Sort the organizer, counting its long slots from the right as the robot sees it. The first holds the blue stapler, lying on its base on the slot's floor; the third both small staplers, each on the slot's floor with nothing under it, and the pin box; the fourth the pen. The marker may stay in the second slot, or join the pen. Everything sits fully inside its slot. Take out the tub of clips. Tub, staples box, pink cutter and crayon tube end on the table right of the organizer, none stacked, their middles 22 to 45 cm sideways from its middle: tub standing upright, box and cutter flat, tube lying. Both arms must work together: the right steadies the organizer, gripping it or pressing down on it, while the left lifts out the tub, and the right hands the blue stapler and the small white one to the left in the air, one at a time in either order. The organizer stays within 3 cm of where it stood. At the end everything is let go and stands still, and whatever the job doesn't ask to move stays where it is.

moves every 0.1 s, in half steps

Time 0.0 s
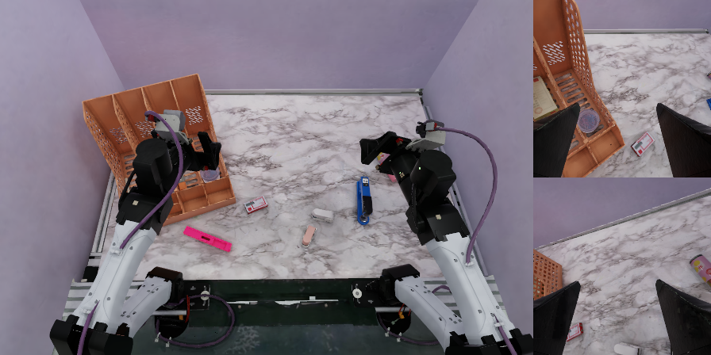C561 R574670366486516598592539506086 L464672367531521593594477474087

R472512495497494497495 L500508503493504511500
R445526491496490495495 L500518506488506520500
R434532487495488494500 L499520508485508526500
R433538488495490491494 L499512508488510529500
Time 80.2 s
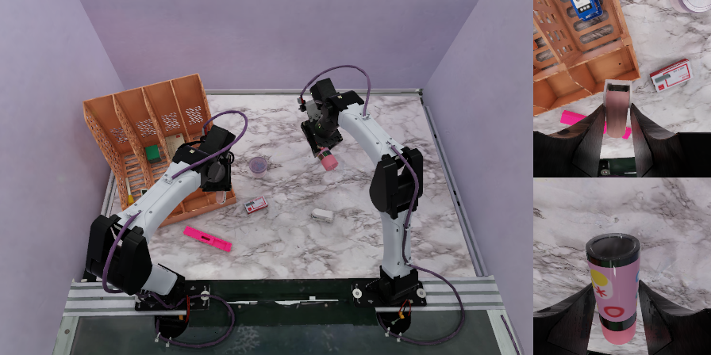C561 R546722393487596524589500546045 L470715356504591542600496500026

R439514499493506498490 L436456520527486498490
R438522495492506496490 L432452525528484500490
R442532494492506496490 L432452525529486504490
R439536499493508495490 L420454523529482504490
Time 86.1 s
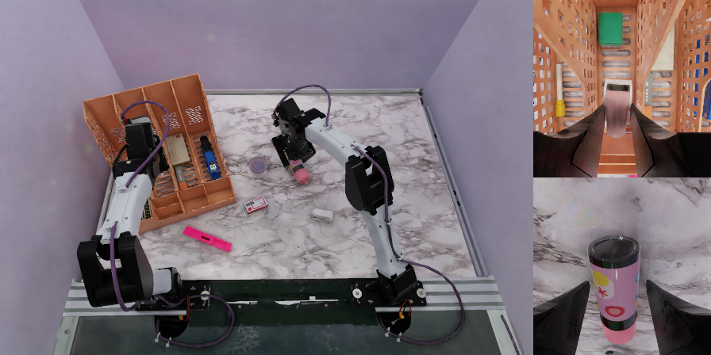C561 R528740393489597522590500543064 L421712375475570567594501534026

R506434498 L484512550515502503490
R504424486497492497500 L486518543513502503490
R501424470493484495500 L491524536510500502490
R502440465491482492500 L493524526508500501490
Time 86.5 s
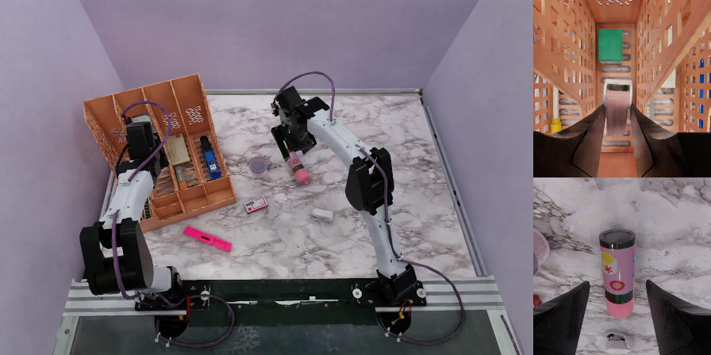C561 R527728394488596525590500544064 L419716381474567570594501534026

R493454454491468492500 L495534519506500500490
R482478442489454491500 L494536518506502500490
R474496428487444490500 L496536517506500500490
R465492427488438492500 L496538514
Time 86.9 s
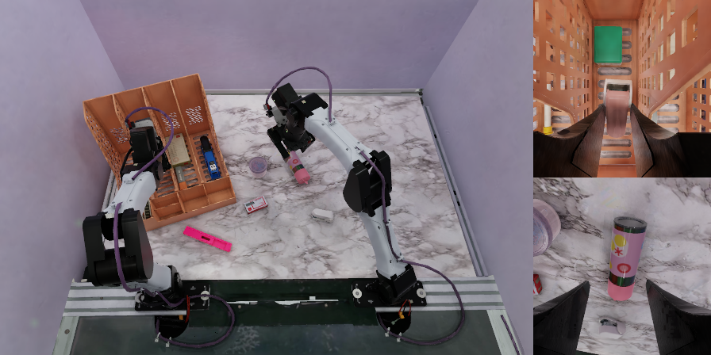C561 R525724390487597521581498558064 L419722382474566570594501534026

R464490429489436493500 L498530510
R466486429491434495500 L498524510506502500490
R468484430492434496500 L498514510506502500490
R466480432493434498500 L499506508
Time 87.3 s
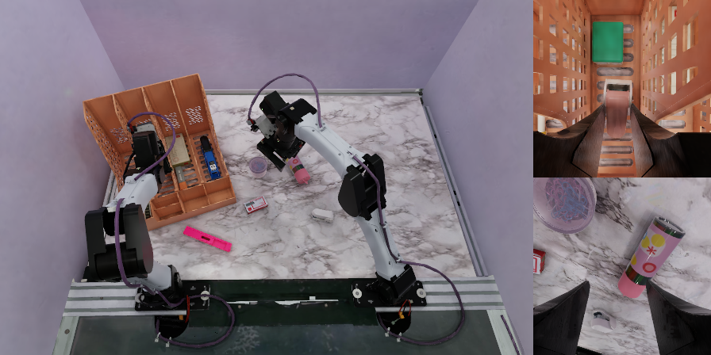C561 R519725383485598515562498579064 L418726383473566571594501535026

R468476430494434500500 L501502507
R468472430494434500500 L502500506
R469468429496434501500 L503502503
R468462430495434504500 L503502503
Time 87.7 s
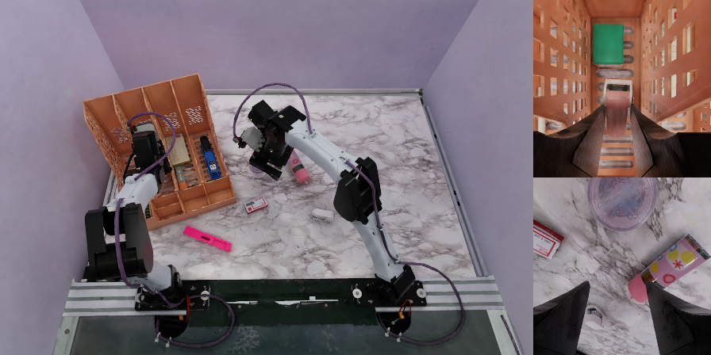C561 R513726376484598508537498593064 L418726383473565571594501534026

R468460430497434505500 L503502503
R469456432497434505500 L503502503
R471456431495434507500 L503502503
R469456429495434507500 L503502503
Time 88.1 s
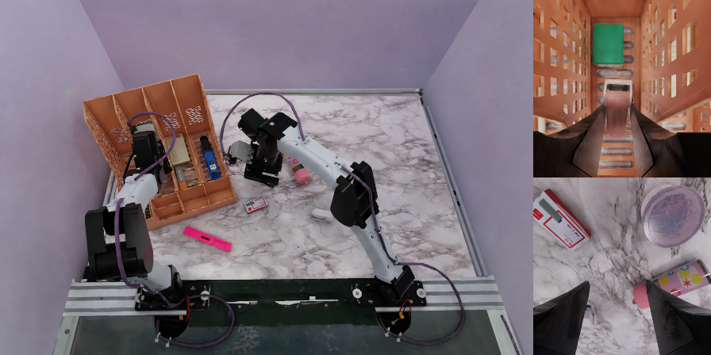C561 R507725369483598502510500600064 L418726383473565571594501534026

R469456429496432508500 L503502503
R466454432496434508500 L503502503
R466454432496434511500 L503502503
R467456433496438511500 L503502503
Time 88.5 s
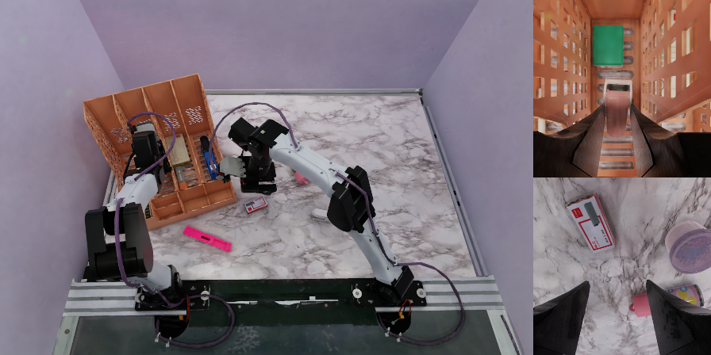C561 R502724361482598495481501598064 L418726383473565572594501534026

R476458447496450511500 L504504502
R482468457496462511500 L503502500
R490476466498474510500 L504502499
R492482472498480510500
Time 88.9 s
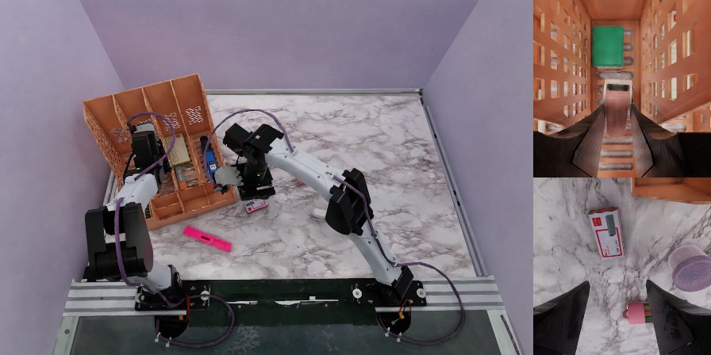C561 R500725358482598492467502594064 L418726383473564572594501534026

R492488472496484508500 L504502499
R488486473498484510500
R487486472498486510500
R488488471498486510500
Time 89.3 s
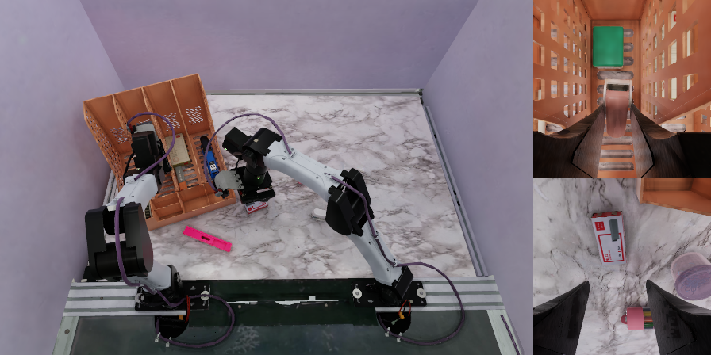C561 R499728357483598491463502593064 L418726383473564572594501534026

R490484472498488510500
R491476476499488511500
R490468479499490511500
R492464481499492511500
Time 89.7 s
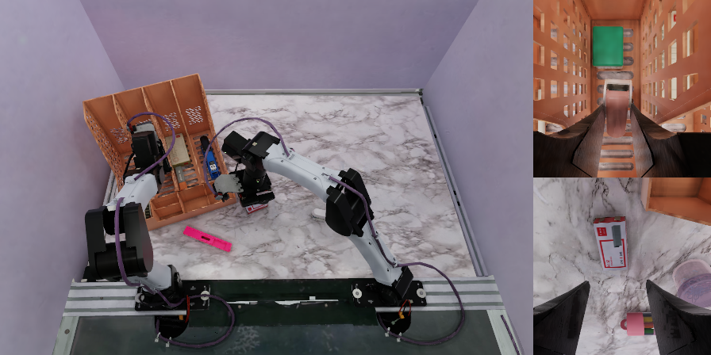C561 R499730356483598491461502592064 L418726383474564572594501534026

R493464480498492510500
R493464480498492510500
R495464478498492510500
R495464478498492510500
R495464478498492510500
R495464478498492510500
R495464478498492510500
R495468481498494510500
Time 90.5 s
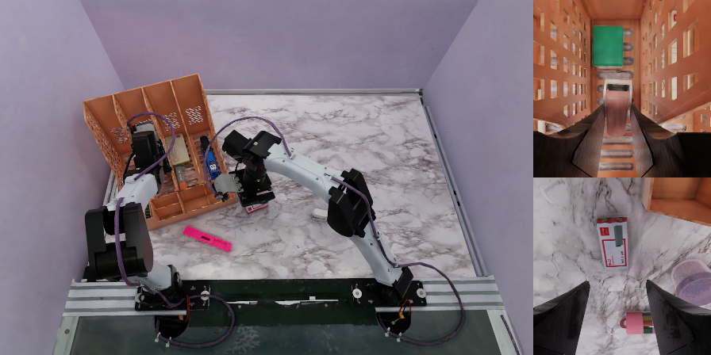C561 R498727355481598490460501591064 L418726383474564572594501534026

R496478485497496505500
R501496492
R503510495
R505512496
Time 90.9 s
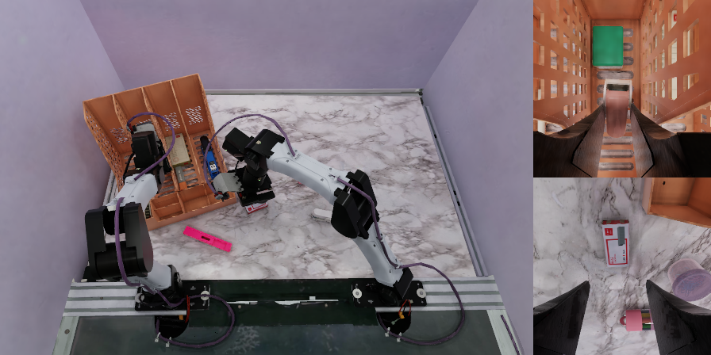C561 R497724354478597490458499591064 L418726383474564572594501534026

R505512496
R505512496
R505512496
R506512498
R503510497
R504510499
R502510499
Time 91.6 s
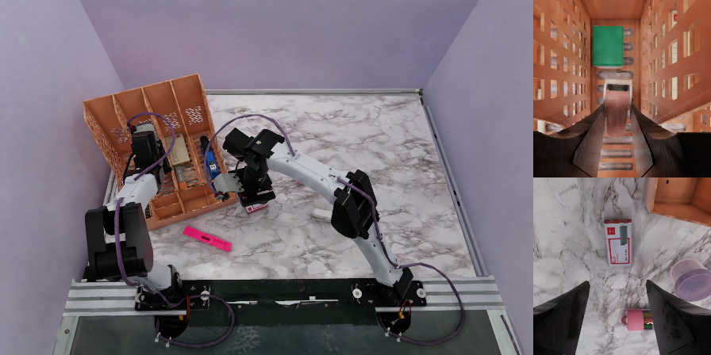C561 R498724354478597490458500591064 L418726383474564572594500534026

R501510502
R501510502
R493532501493500511500
R487552500488498520500
R482568500488498526500
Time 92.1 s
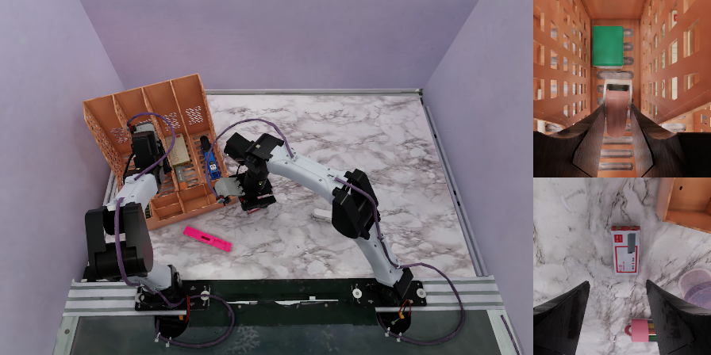C561 R498730351478596484457505590064 L418726383474564572594500534026

R472556510492500531500
R466530521499502533500
R465514524505502527500
R470506520505502522500
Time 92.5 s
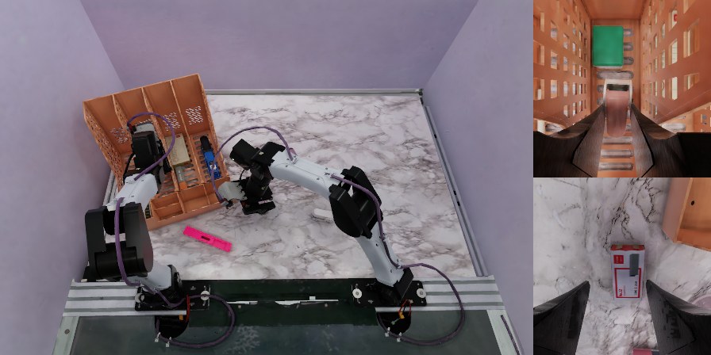C561 R496738351469593480457505590064 L418726383474564572594500534026

R478514514504500515500
R485514513503500510500
R488512510504502507500
R491514511502502506500
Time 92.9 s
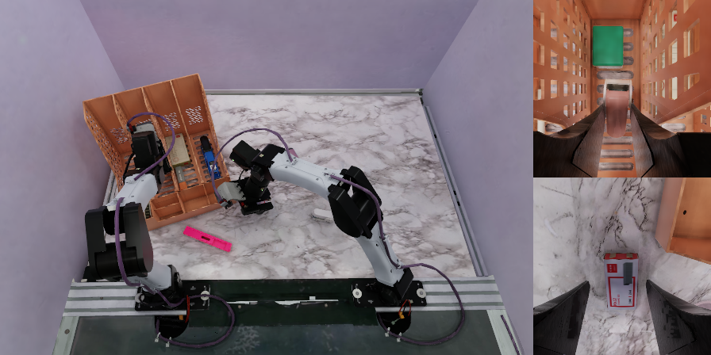C561 R494739351466592481456502590064 L418726383474564572594500534026

R494520508
R496522508
R498522507
R498518507
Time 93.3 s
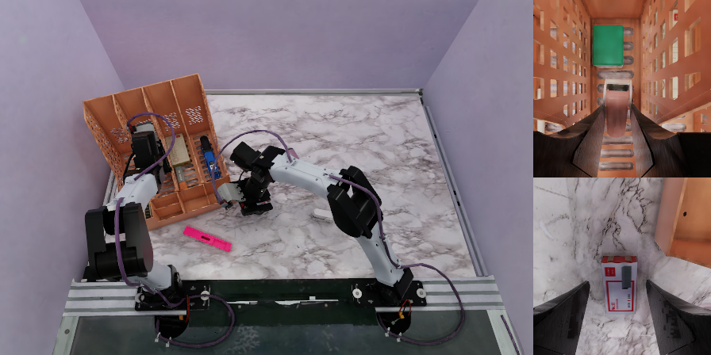C561 R494741351465592482456501590064 L418726383474565572594500534026

R498514507
R498512507
R500512506
R498512504
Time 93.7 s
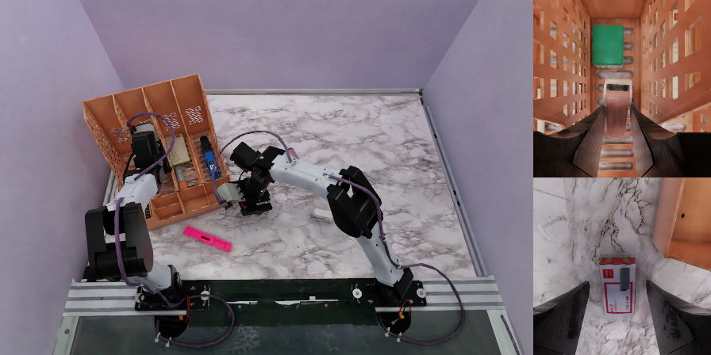C561 R493741352464592482456501590064 L418726383474565572594500534026

R501512504
R500510503
R503510503
R503512503
R503512503
R503510503
R501510504
R500510503
R501510504
R501510504
R501510504
R500510503
R501510504
R501510504
R503510503
R503510503
R503510503
R503510503
R503510503
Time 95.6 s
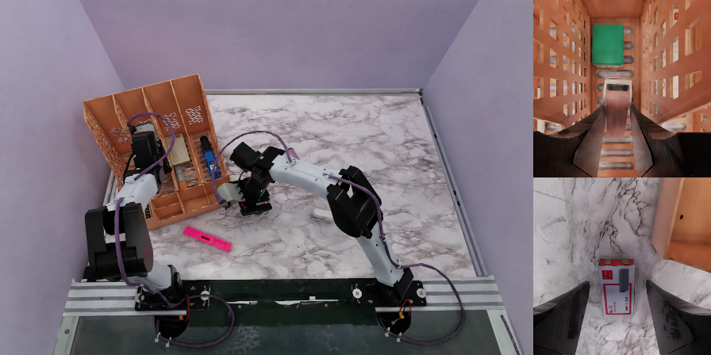C561 R493741352464591482456500590064 L418726383474565571594500534026

R503510503
R503510503
R504508502
R504510502499502498460
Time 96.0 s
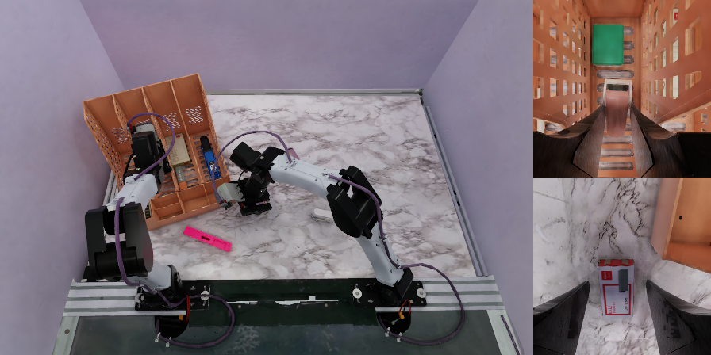C561 R493741352463591482456500590058 L418726383474565571594500534026

R504510502499502498460
R504508502499502498460
R506508500497502497465
R506508500497502497465
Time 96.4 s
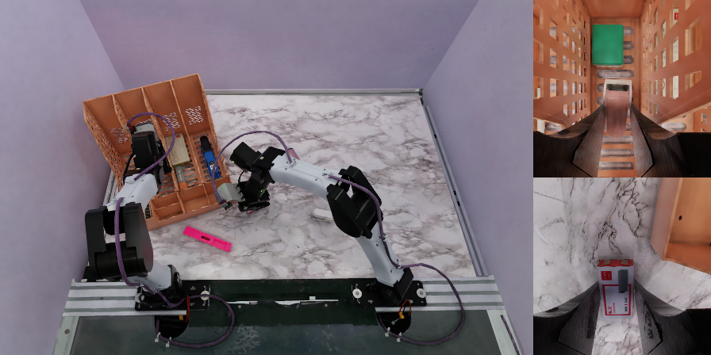C561 R493742352463591482456500590036 L418726383474565571594500534026

R506508500497502497465
R506508500
R506508500
R504508502
R504508502
R503508500
R503506500
R504480499
R504450499
R518420506
R527394511501500502490
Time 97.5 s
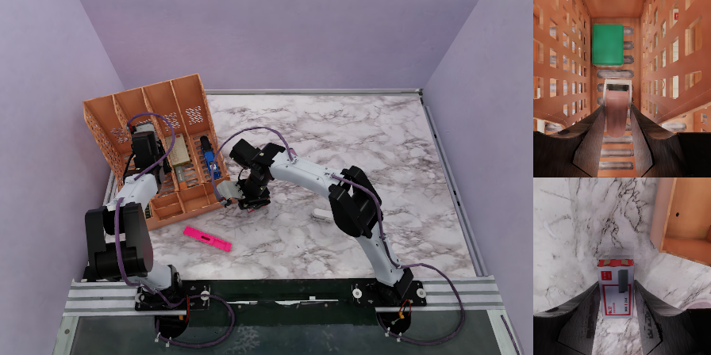C561 R494737352464591481457502590036 L418726383474565571594500534026

R551420514
R573444515504500502490
R555474509507498505490
R533500501507496505490
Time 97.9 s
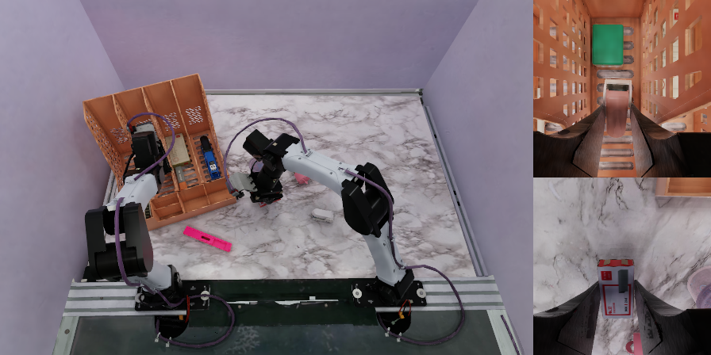C561 R504734354466592480460505592036 L418726383474565571594500534026

R500514503509494508490
R487508506511494509490
R482504507511494509490
R482502507511494509490
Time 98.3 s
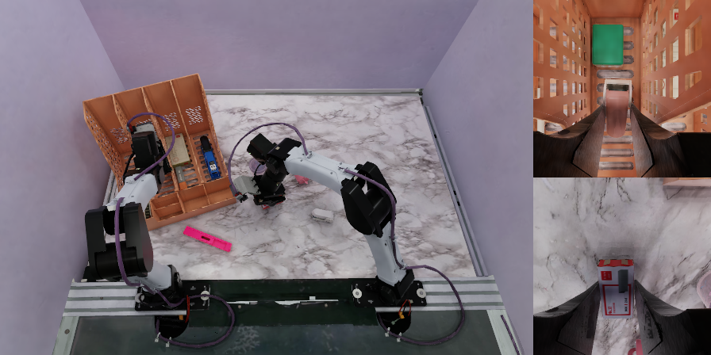C561 R505738355466592481460504591036 L418726383474565571594500534026

R485504504509494508490
R487504503508494506490
R487502503507494505490
R487504503505496506490
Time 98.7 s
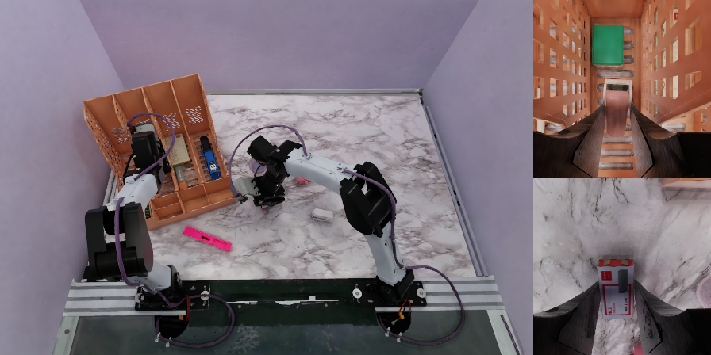C561 R505740355465592482459502591036 L418726383474565571594500534026

R488508502504496505490
R492512499504496505490
R492508499504496505490
R492506499503496503490
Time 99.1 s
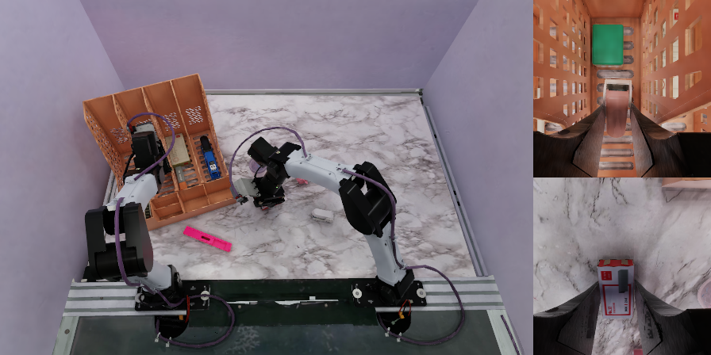C561 R504741355464592483459501591036 L418726383474565571594500534026

R492500499503496503490
R492498499504496502490
R490498498504496502490
R490498498503496503490
R492498499503496503490
R492498499504496502490
R492498499504496502490
R492498499503496503490
R492498499503496503490
R492498499504496502490
R492498499504496502490
R492498499503496503490
R492498499503496503490
R492498499504496502490
R492498499504496502490
R492498499503496503522
R492498499503496503522
R492498499504496502521
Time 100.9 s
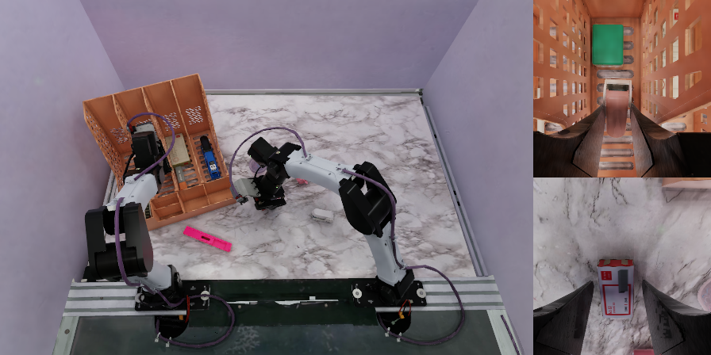C561 R504742355464592483459501591056 L418726383474565571594500534026

R492498499504496502500
R492498499503496503500
R492498499503496503500
R492498499504496502500
R492498499504496502500
R493498498
R496462498
R502426496503498503500
R526414491501504510500
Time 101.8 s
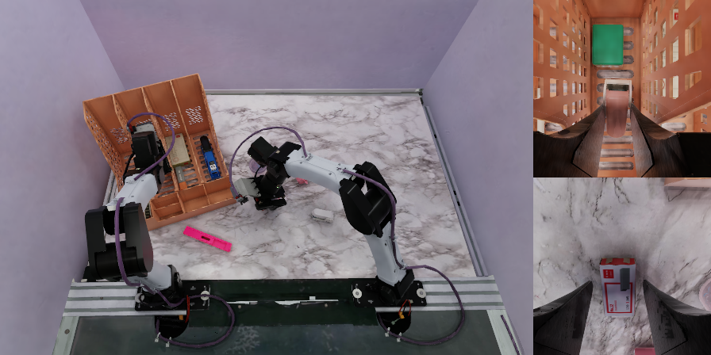C561 R505740355465592482459503591057 L418726383474565571594500534026

R548408489501510517500
R571410482501516523500
R558428488502514522500
R552444493504516523500
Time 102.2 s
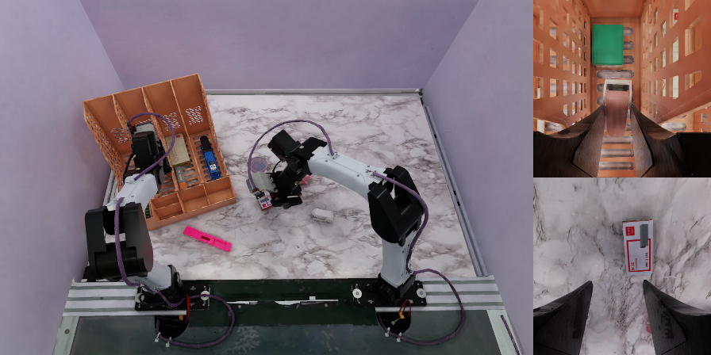C561 R516730352457589484466501594057 L418726383474565571594500534026

R549458490502516524500
R567464483498520525500
R553460492501518523500
R550452497505520527500
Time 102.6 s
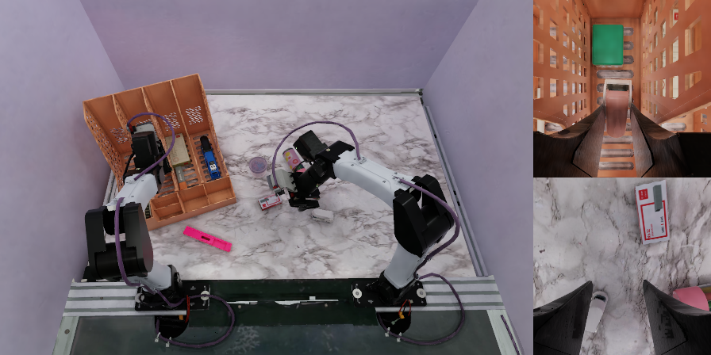C561 R527727350449585486476501597057 L418726383474565571594500534026

R549454493505518527500
R564460483500520528500
R552462490502518524500
R553460492505518525500
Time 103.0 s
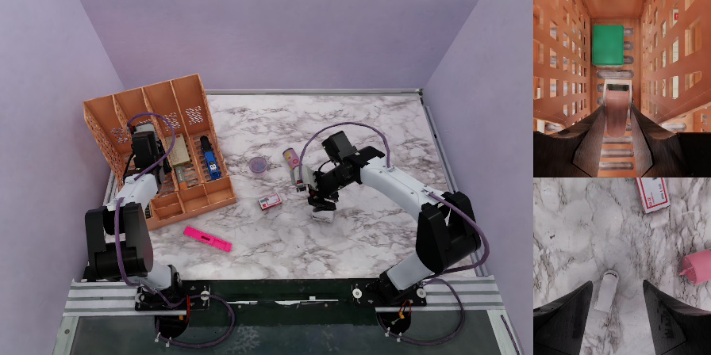C561 R538723348439579493489501599057 L418726383474565571594500534026

R552462488503518526500
R565464482502520527500
R552468488502514522500
R550468484504512520500
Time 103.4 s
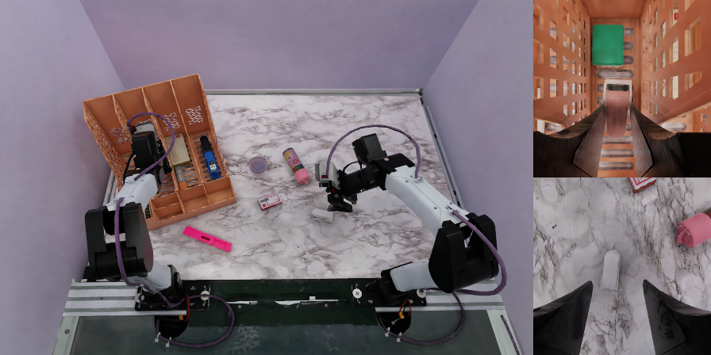C561 R549719348431573502503499600057 L418726383474565571594500534026

R544474478501510520500
R547480471500512518500
R545478476500512518500
R526482478502506514500
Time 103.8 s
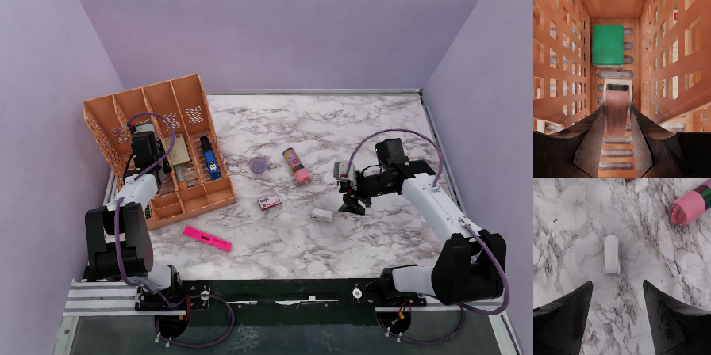C561 R557716346427567510512499599057 L418726383474565571594500534026

R512496480500502513500
R503510482499500508500
R498516486501500507500
R499514493504500507500
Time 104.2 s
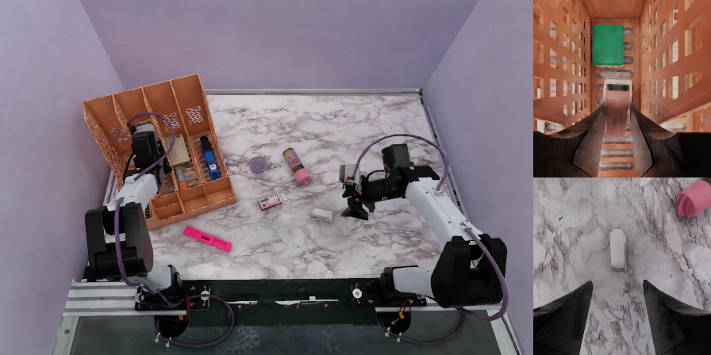C561 R559719344425566509515503599057 L418726383474565572594500534026

R498510501506502508500
R498506504508502506500
R497506505508502506500
R495502504508500506500
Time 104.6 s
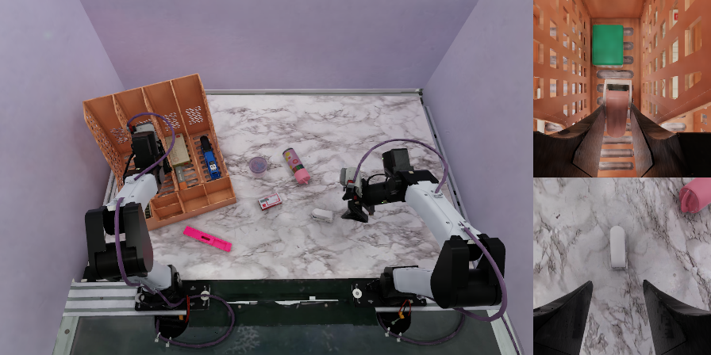C561 R560721343424565510516503599057 L418726383474565572594500534026

R495498504508500506500
R495492504507500505500
R495490504507500505500
R495490504505500503500
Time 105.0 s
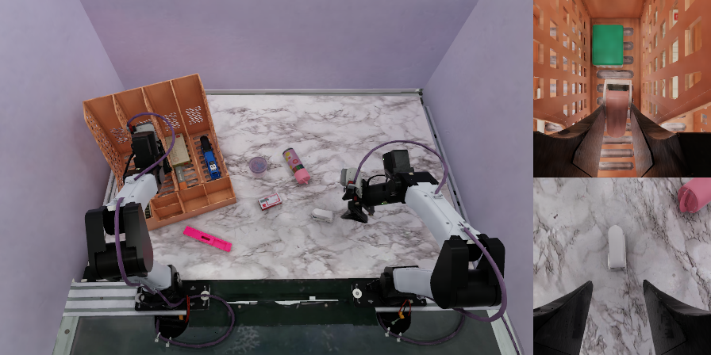C561 R560722344424564511516502599057 L418726383474565572594500534026

R496492501504500505500
R496492501504500505500
R496492501
R496492501
R496492501
R496492501
R496494501
R497496500
hold
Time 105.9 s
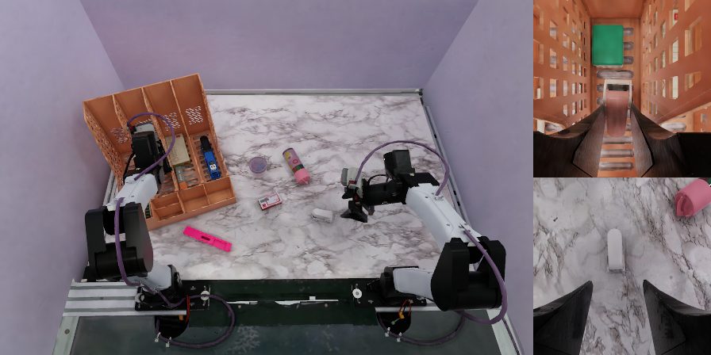C561 R559721344423563513516500599057 L418726383474565572594500534026

hold
hold
R490524501
R482546500500498500500
R473562502
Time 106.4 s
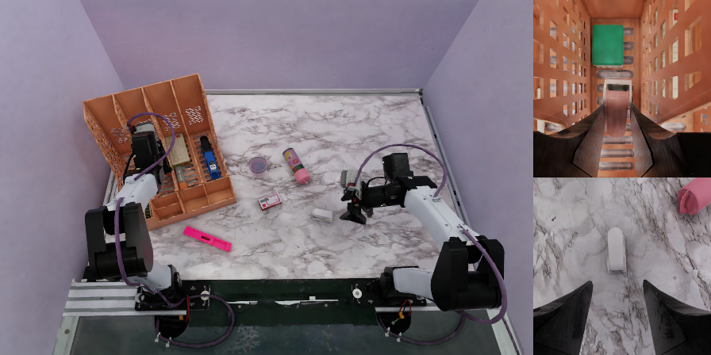C561 R559724343423562513517501599057 L418726383474565572594500534026

R470560507
R473550515
R481542518
R484536518
